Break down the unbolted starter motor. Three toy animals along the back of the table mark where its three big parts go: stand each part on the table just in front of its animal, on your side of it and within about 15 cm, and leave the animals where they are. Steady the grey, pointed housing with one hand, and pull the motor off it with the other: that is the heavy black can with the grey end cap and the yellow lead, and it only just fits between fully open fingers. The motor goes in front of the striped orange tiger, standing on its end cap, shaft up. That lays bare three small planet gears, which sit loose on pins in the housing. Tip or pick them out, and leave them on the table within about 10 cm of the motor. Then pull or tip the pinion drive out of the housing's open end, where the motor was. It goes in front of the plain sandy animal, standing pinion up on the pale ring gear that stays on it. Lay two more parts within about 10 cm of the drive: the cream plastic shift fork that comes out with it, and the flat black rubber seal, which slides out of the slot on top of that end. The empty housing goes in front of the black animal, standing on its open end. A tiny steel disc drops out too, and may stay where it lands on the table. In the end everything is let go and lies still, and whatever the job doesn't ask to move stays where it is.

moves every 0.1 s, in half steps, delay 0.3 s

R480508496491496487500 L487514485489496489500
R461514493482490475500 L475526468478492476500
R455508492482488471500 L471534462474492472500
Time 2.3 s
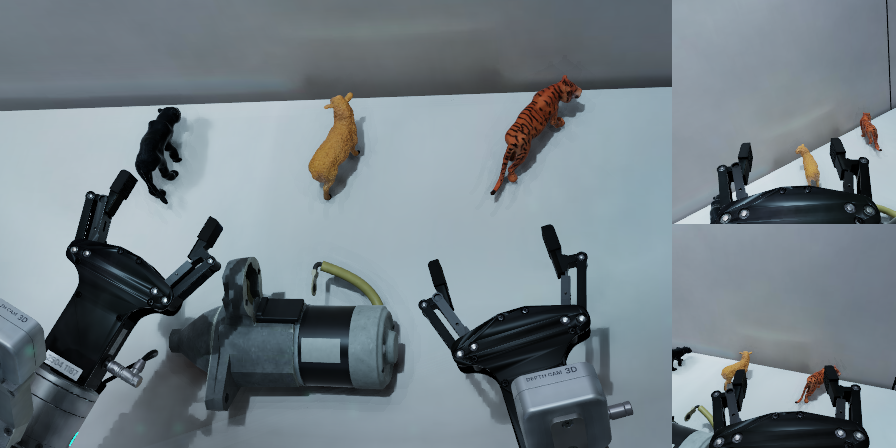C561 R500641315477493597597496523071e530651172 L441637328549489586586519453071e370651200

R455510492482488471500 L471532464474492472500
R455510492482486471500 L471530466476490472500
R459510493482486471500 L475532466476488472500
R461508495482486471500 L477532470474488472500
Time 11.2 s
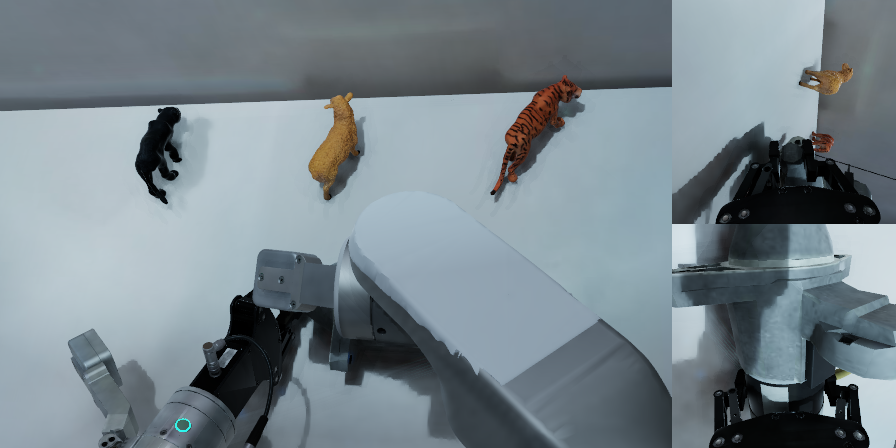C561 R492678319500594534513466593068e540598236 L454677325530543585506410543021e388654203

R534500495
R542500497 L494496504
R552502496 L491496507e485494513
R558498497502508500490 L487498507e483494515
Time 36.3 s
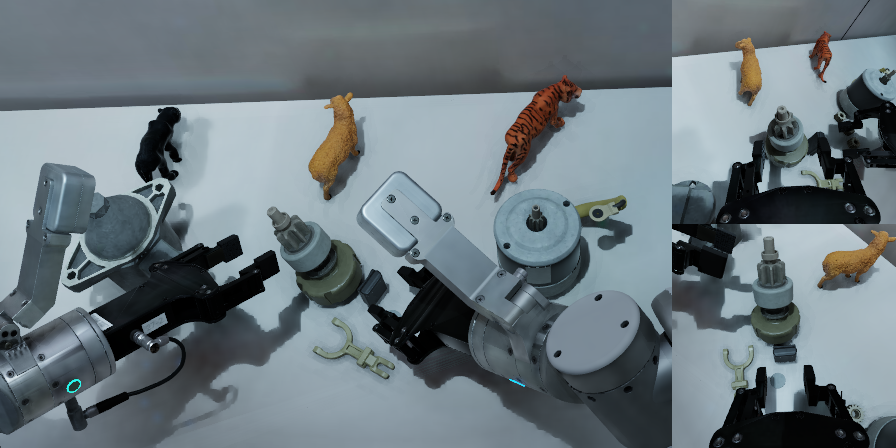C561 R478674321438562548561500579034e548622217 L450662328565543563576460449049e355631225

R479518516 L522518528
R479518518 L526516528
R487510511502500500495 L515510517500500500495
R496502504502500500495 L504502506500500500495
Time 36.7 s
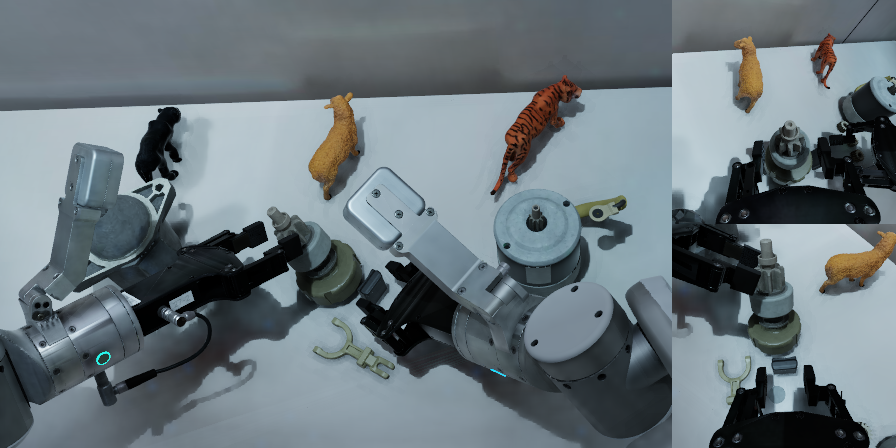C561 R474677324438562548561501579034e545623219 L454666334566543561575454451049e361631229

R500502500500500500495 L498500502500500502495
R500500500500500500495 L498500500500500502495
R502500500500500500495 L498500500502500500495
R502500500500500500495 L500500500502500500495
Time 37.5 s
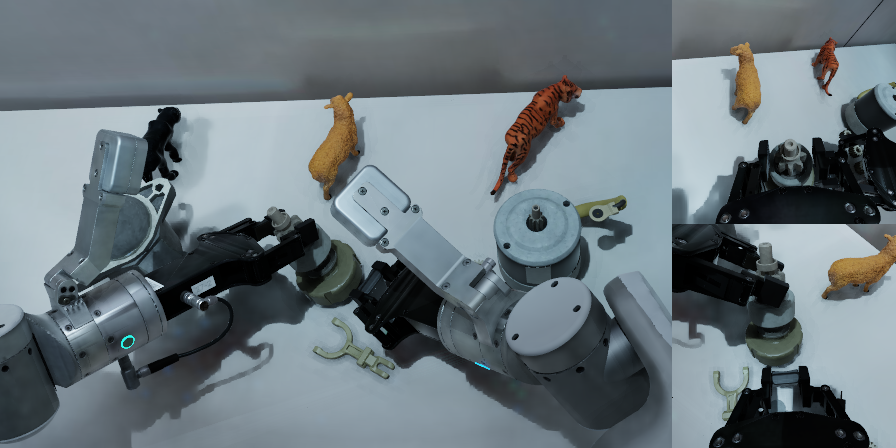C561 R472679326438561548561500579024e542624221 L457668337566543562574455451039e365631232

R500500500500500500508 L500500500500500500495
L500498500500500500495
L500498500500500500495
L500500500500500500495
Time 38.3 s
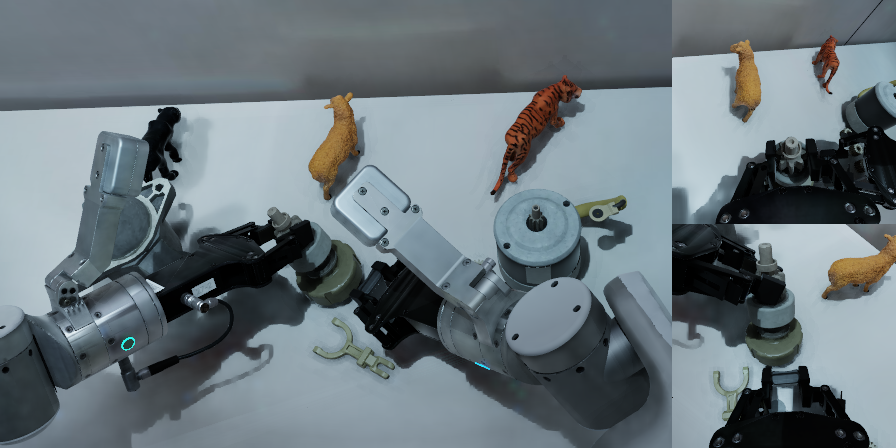C561 R472679326438561548561500579024e542624221 L457668336566543561575455451027e365632231

L500500500500500500508
hold
hold
hold
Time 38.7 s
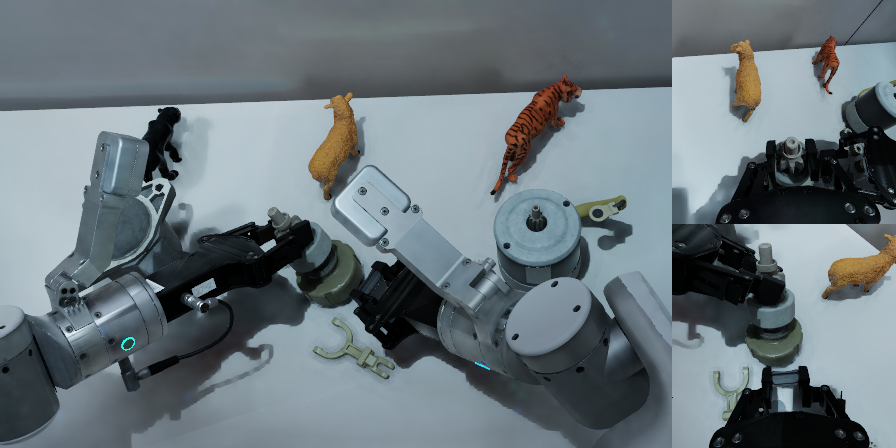C561 R472679326438561548561500579024e542624221 L457668336566543561575455451026e365632231

R509498509500512500500 L506496496507500511500
R516496519500526500500 L513494491516500523500
R518506502500522500500 L519492488518502525500
R519514484500512500500 L517494489518502525500
R524524478498506500500 L517494489518500527500
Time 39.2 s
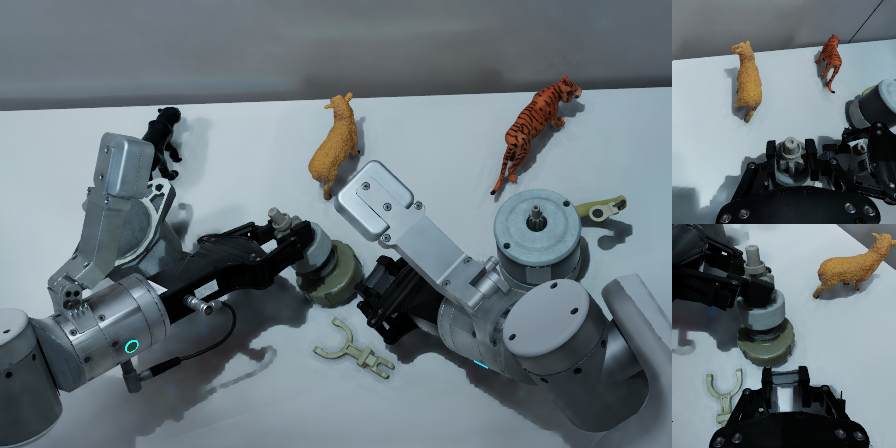C561 R473679328441562553567500575024e542625220 L457668336563544563577461450026e365631232

R526530478 L519496488518500527500
R521528484496502498514 L519496488518502525500
R515524489496502498514 L519498488518502525500
R504506496500500500509 L513498493509500513523
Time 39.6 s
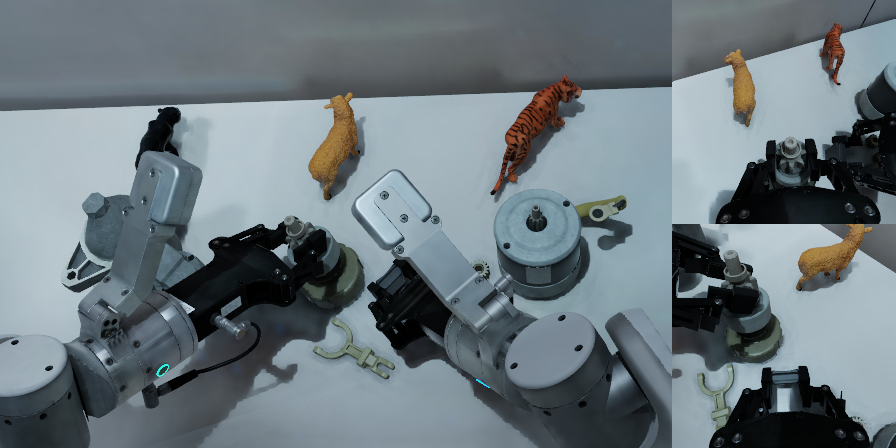C561 R476679327445560558572499569024e544627216 L460667334554547570583484446026e366631232

L508498497502500504523
L500496500500500500515
hold
hold
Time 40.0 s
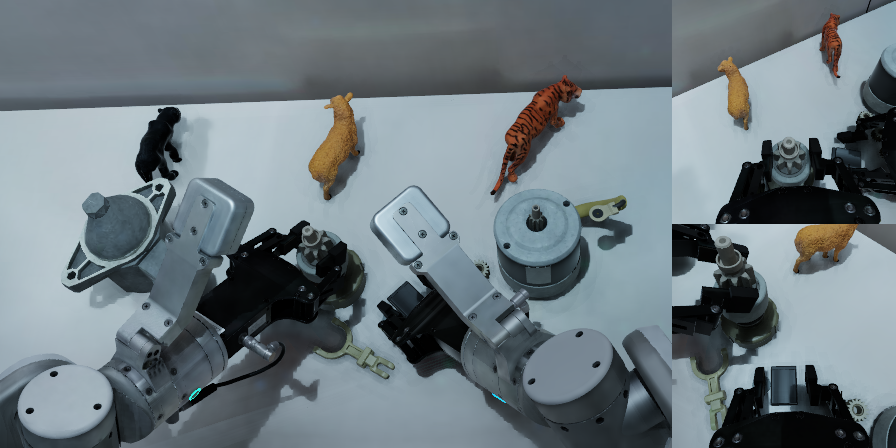C561 R479683325446561557573500569037e545628214 L463667332548547574584499445040e368631233

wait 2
R507478491
R514454481
R518442478 L491494485
R516446477 L481488469
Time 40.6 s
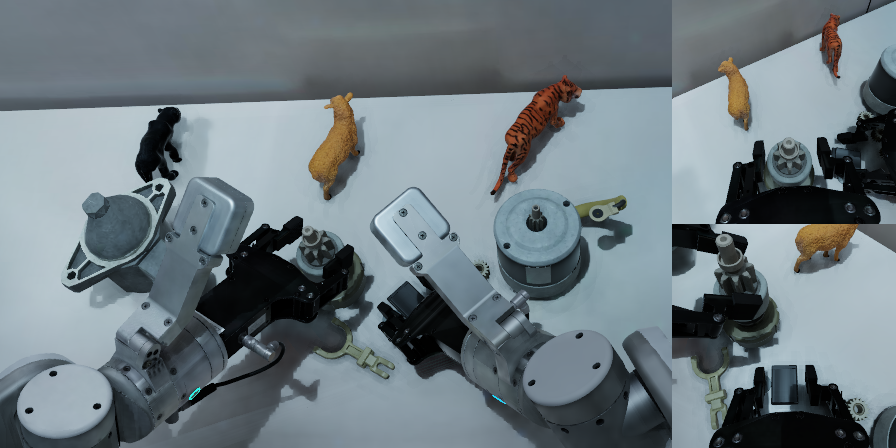C561 R479682324446561557573500569037e546627214 L463667332548547574584500445048e367631233

R509466485 L484496475
R504488496 L484496475
L482494471
L482496473
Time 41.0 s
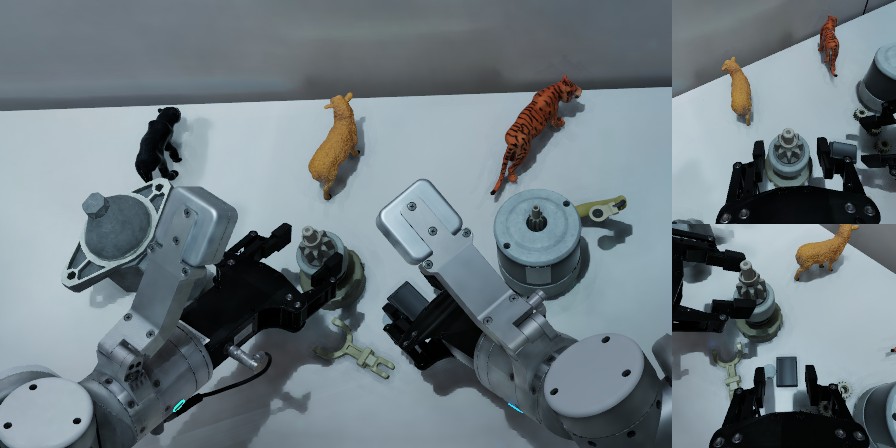C561 R482672320446561558573500569037e552625210 L461664329549547574584500445048e364631232

L491500485
L493500487
L491500485
L491500485
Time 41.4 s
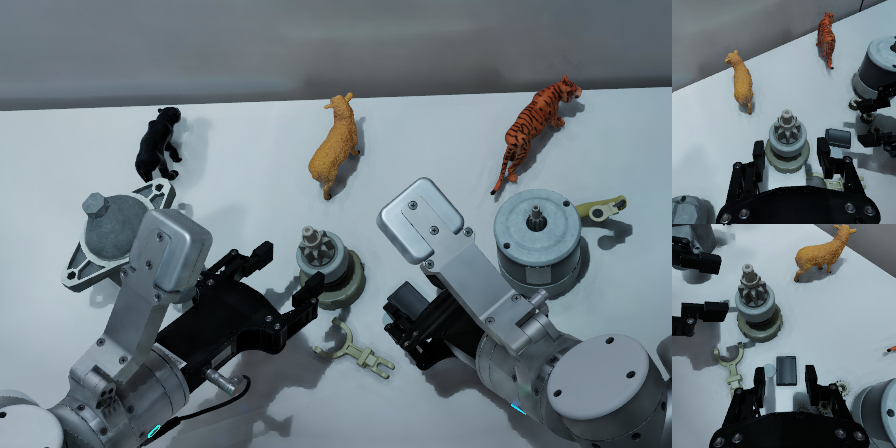C561 R482671320446561558573500569037e552625210 L458663324549547574583500445048e360631229

L491500487
L491500487
L491500487
L493500491
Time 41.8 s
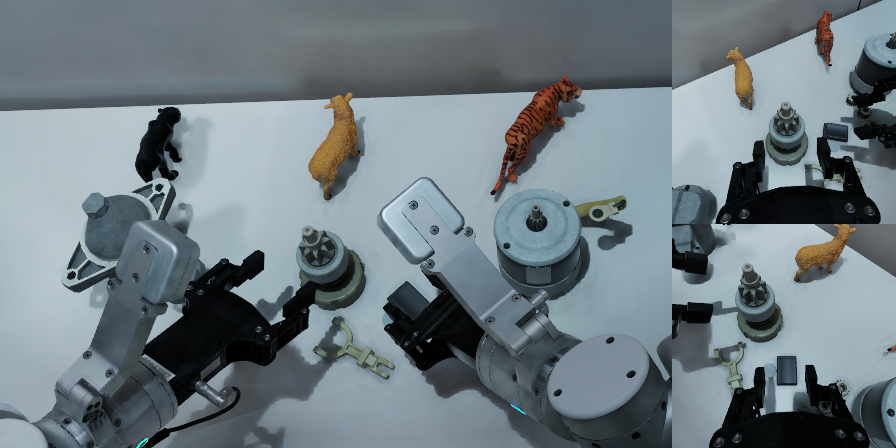C561 R482671320446561557573500569037e552625210 L456662322549547574583500445048e358630228

L496502494e499508490
L498504496e501510492
L502506496
L502504498
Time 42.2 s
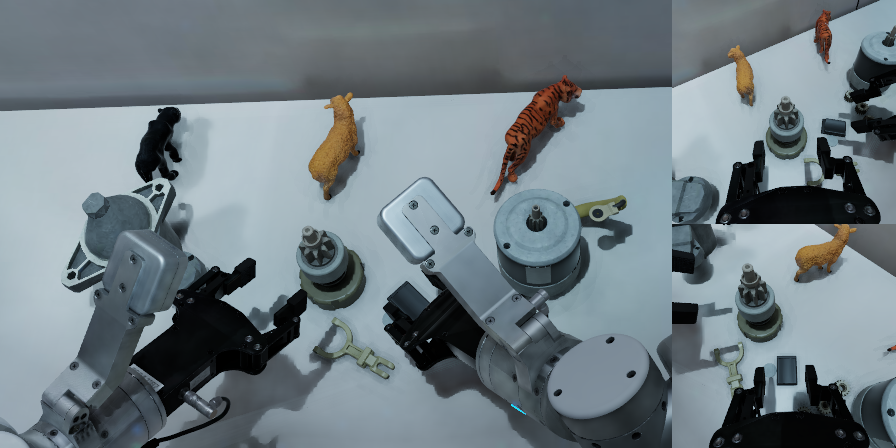C561 R482671320446561557573500569037e552625210 L455661320549547574584500445048e356630226

hold
hold
hold
hold
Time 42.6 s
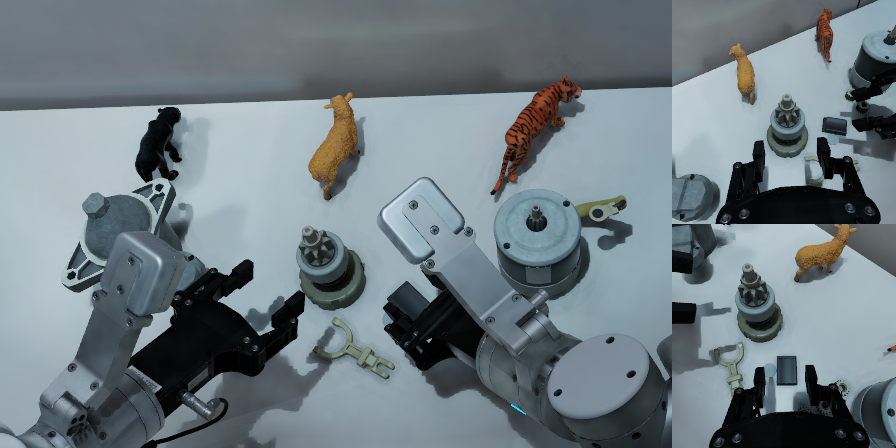C561 R482671320446561557573500569037e552625210 L454661320549547574584499445048e356631225

hold
hold
hold
hold
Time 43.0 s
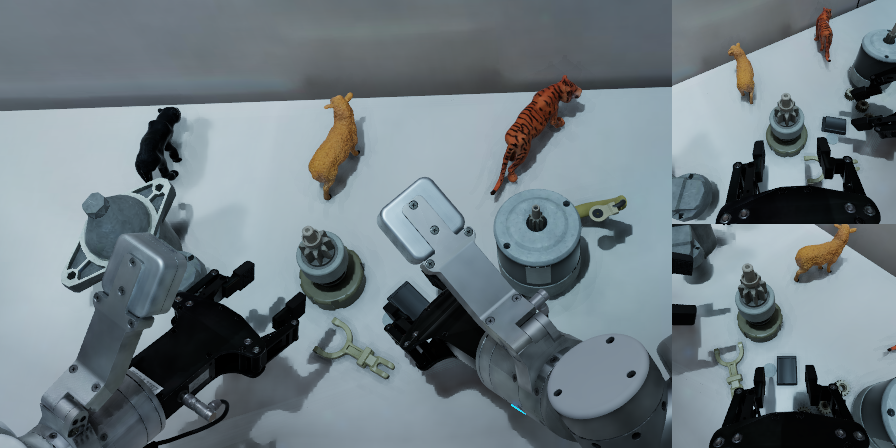C561 R482671320446561557573500569037e552625210 L455661319549547574584499445048e356631225

hold
hold
hold
hold
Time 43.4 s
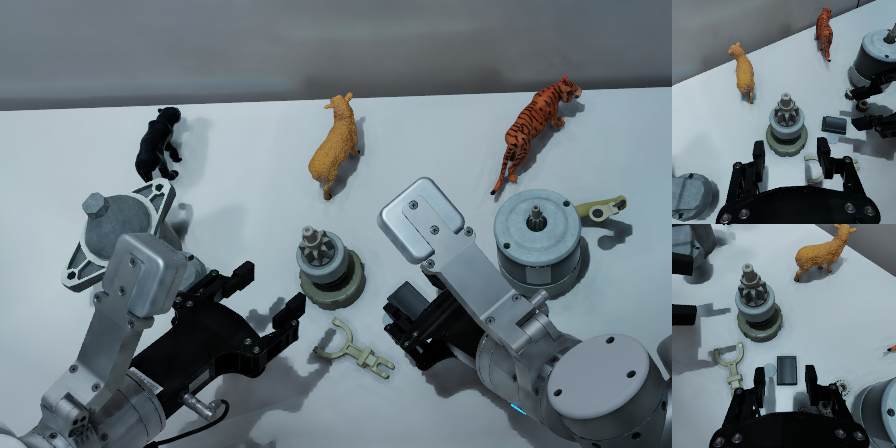C561 R482671320446561557573500569037e552625210 L455661319549547574584499445048e356631225

done
